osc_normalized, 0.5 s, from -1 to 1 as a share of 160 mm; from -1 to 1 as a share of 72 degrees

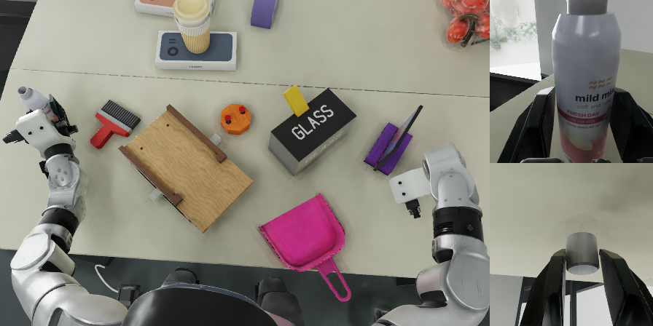R 337 -369 46, 15 -46 -87, 94 34 -2, 24. L 365 428 88, 82 58 3, 58 -82 3, 36. Camera 70 -22 728, 34 6 -94, 16 -99 0

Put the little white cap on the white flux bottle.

[0.329, 0.475, 0.585, -0.100, -0.225, 0.337, 1.00, -0.031, -0.535, 0.220, 0.220, 0.029, -0.244, 1.00]
